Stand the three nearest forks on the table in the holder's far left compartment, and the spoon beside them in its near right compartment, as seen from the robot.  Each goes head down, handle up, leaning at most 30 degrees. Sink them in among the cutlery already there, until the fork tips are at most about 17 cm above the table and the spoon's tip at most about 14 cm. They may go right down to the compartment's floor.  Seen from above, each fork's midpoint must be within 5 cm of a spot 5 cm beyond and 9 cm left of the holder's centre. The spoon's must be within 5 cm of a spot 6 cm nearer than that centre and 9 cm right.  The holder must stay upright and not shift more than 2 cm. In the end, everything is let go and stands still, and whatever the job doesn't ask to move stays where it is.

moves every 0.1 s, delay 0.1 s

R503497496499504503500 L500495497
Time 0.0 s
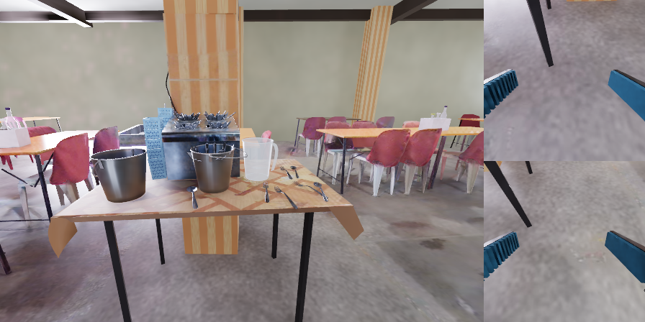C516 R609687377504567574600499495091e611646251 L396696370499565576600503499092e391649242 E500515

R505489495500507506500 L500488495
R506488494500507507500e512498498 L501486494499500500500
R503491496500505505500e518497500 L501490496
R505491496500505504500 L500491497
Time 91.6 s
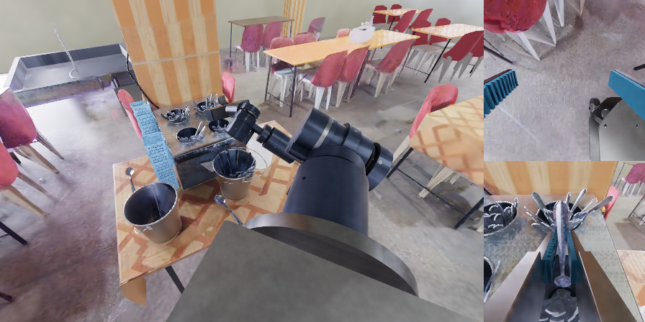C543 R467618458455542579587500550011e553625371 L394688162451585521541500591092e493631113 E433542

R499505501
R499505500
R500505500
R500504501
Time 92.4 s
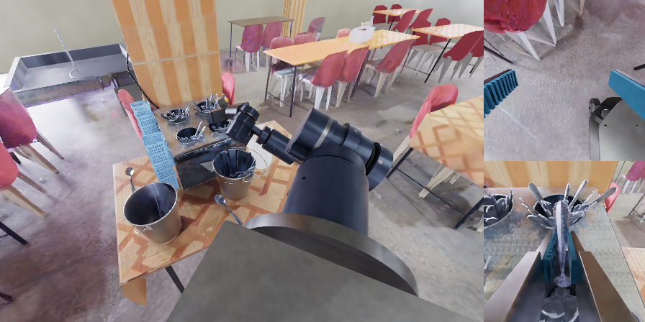C543 R467621459455543578587500550011e553626370 L394688162451585521541500591092e493631113 E433542

R499503501
R499503501
R500502500499500499500
R500502500
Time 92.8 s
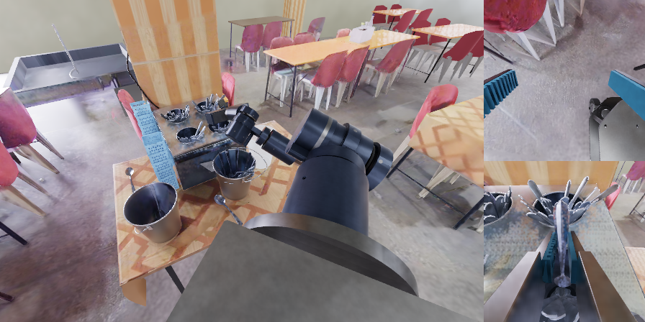C543 R467623459455544578587500550011e553626370 L394688162451585521541500591092e493631113 E433542

R500502501
R500503500
R500503500
R500502500
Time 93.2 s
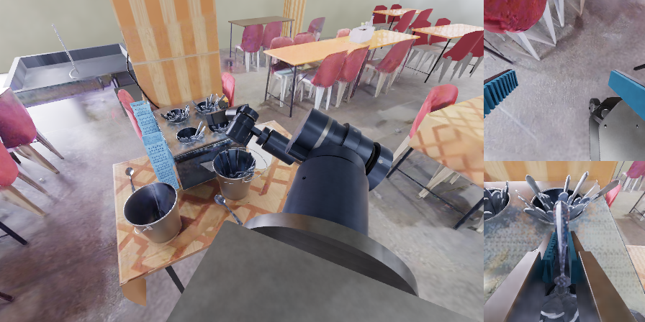C543 R467624459456545578587500550011e553626370 L394688162451585521541500591092e493631113 E433542

R500502500
R499502501
hold
hold
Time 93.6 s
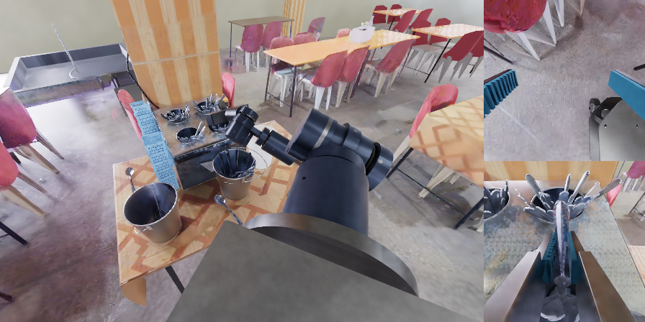C543 R467625460456545578587500550011e553626369 L394688162451585521541500591092e493631113 E433542

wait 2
R500505500
R500510500
R500513500499500500500
R500513500
